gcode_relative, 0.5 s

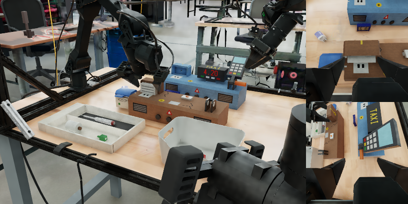R 162 -201 161, -20 50 -84, 96 -6 -27, 79. L -36 101 97, 49 -1 -87, -2 -100 0, 79. Camera -844 -372 426, 81 45 -38, 49 -87 -1

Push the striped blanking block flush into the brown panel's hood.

T1 G91 G1 X0.0 Y0.0 Z0.0 A0.0 B0.0 C0.0 S79.6
T2 G91 G1 X-17.6 Y-0.9 Z-1.8 A0.0 B0.0 C-0.2 S39.0
